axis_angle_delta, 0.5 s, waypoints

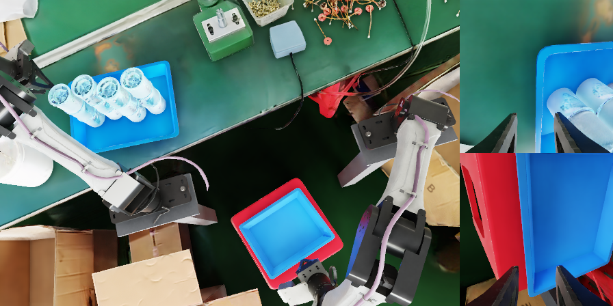R -262 -11 -159, 40 11 -91, 87 26 42, 28. L 342 498 100, -9 -33 -94, -6 -94 33, 27. Camera -158 36 830, 26 7 -96, -26 -96 -14

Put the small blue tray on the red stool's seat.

right position: 0.2 -0.1 -0.4; rotation: -0.54 -0.74 0.41 1.1; gripper: 2.8
left position: 0.0 -0.1 0.0; rotation: -0.65 -0.51 0.56 0.2; gripper: 2.7
